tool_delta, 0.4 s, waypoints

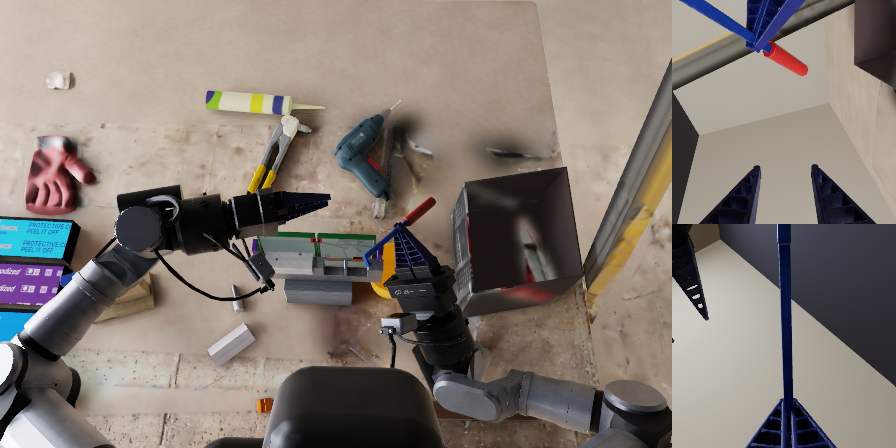R 87 801 355, -45 -61 65, 70 -69 -17, 5. L -31 802 404, 97 11 20, -14 98 17, 35. Camera 1173, -1 91 41, 100 1 0

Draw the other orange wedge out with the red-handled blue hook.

R497524516476490556495 L497501499500500499501
